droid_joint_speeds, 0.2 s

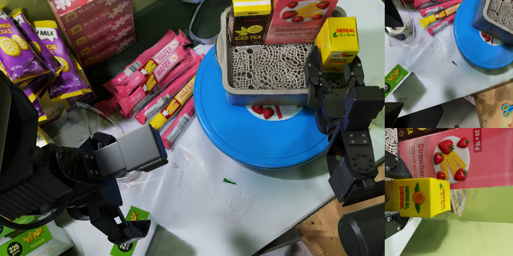R joints -17 -22 21 -103 -31 29 -16, 651 -146 213, 95 19 -25, 20 -98 -1, 48. L joints -103 63 -89 -131 124 72 27, 331 135 274, 19 -32 -93, -86 -52 0, 108. Camera 218 28 997, 30 6 -95, 19 -98 0

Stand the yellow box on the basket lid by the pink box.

[-0.01, 0.00, -0.01, -0.02, 0.00, -0.02, -0.01, 0.90, 0.00, 0.00, 0.00, 0.00, 0.00, 0.00, 0.00, 0.00]
